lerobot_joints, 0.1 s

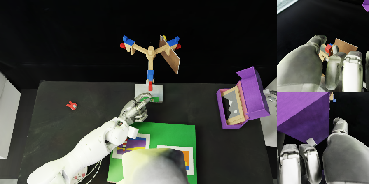R joints 54 -66 48 46 -24 43 -21, 520 -508 238, 36 91 -22, -56 40 73, 92, tips -62 -45 199, -60 -152 199, -22 -77 99, -1 -79 92, 17 -86 81. L joints 48 -39 22 89 -6 -5 12, 514 10 236, 24 -83 50, 70 -21 -68, 27, tips -45 80 196, -44 115 196, -20 76 100, 0 78 94, 19 84 83. Camera 49 44 1232, 45 1 -90, 2 -100 -1
{"right_j1.pos": 54.2, "right_j2.pos": -66.5, "right_j3.pos": 47.5, "right_j4.pos": 45.6, "right_j5.pos": -24.5, "right_j6.pos": 43.0, "right_j7.pos": -20.8, "right_grip.pos": 97, "right_thumb_x.pos": -61.9, "right_thumb_y.pos": -45.3, "right_thumb_z.pos": 199.4, "right_index_x.pos": -60.0, "right_index_y.pos": -152.1, "right_index_z.pos": 198.8, "right_middle_x.pos": -21.6, "right_middle_y.pos": -77.0, "right_middle_z.pos": 99.5, "right_ring_x.pos": -1.2, "right_ring_y.pos": -79.3, "right_ring_z.pos": 92.0, "right_little_x.pos": 16.6, "right_little_y.pos": -85.6, "right_little_z.pos": 80.7, "left_j1.pos": 48.3, "left_j2.pos": -38.7, "left_j3.pos": 22.5, "left_j4.pos": 88.7, "left_j5.pos": -6.2, "left_j6.pos": -5.4, "left_j7.pos": 12.4, "left_grip.pos": 29, "left_thumb_x.pos": -45.1, "left_thumb_y.pos": 80.3, "left_thumb_z.pos": 195.5, "left_index_x.pos": -43.7, "left_index_y.pos": 115.4, "left_index_z.pos": 196.1, "left_middle_x.pos": -20.3, "left_middle_y.pos": 75.9, "left_middle_z.pos": 100.0, "left_ring_x.pos": -0.1, "left_ring_y.pos": 77.5, "left_ring_z.pos": 93.9, "left_little_x.pos": 18.8, "left_little_y.pos": 84.4, "left_little_z.pos": 83.1}

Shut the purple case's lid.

{"right_j1.pos": 54.6, "right_j2.pos": -67.8, "right_j3.pos": 47.4, "right_j4.pos": 48.7, "right_j5.pos": -25.7, "right_j6.pos": 43.4, "right_j7.pos": -20.8, "right_grip.pos": 100, "right_thumb_x.pos": -61.8, "right_thumb_y.pos": -45.5, "right_thumb_z.pos": 199.5, "right_index_x.pos": -59.8, "right_index_y.pos": -151.8, "right_index_z.pos": 198.9, "right_middle_x.pos": -21.6, "right_middle_y.pos": -77.0, "right_middle_z.pos": 99.5, "right_ring_x.pos": -1.3, "right_ring_y.pos": -79.3, "right_ring_z.pos": 92.0, "right_little_x.pos": 16.6, "right_little_y.pos": -85.6, "right_little_z.pos": 80.6, "left_j1.pos": 48.3, "left_j2.pos": -38.7, "left_j3.pos": 22.5, "left_j4.pos": 88.7, "left_j5.pos": -6.2, "left_j6.pos": -5.4, "left_j7.pos": 12.4, "left_grip.pos": 30, "left_thumb_x.pos": -44.8, "left_thumb_y.pos": 80.8, "left_thumb_z.pos": 195.3, "left_index_x.pos": -43.5, "left_index_y.pos": 114.9, "left_index_z.pos": 196.0, "left_middle_x.pos": -20.4, "left_middle_y.pos": 76.0, "left_middle_z.pos": 99.9, "left_ring_x.pos": -0.1, "left_ring_y.pos": 77.5, "left_ring_z.pos": 93.8, "left_little_x.pos": 18.7, "left_little_y.pos": 84.5, "left_little_z.pos": 83.0}
